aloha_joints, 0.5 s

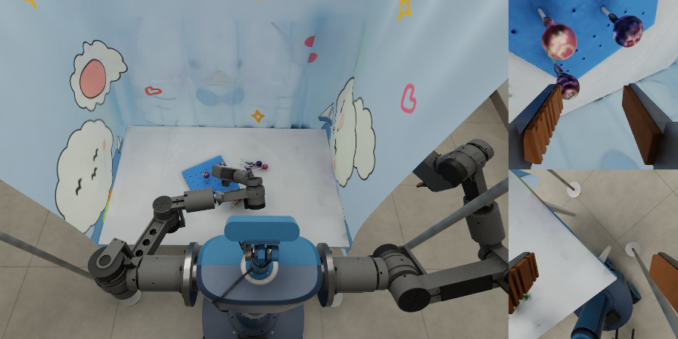R joints 54 19 -100 -70 -121 -100, 300 -494 382, 30 1 -95, -67 -71 -22, 68. L joints 10 110 -59 -39 108 110, 465 141 124, 55 45 -70, -11 87 48, 37. Camera -174 26 1229, 50 -2 -86, 0 -100 2
[0.172, 1.921, -1.027, -0.682, 1.893, 1.913, 0.54, 0.944, 0.336, -1.747, -1.214, -2.110, -1.743, 1.00]

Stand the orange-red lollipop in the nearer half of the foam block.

[0.155, 1.914, -1.039, -0.697, 1.896, 0.875, 0.54, 0.944, 0.336, -1.747, -1.214, -2.110, -1.743, 1.00]
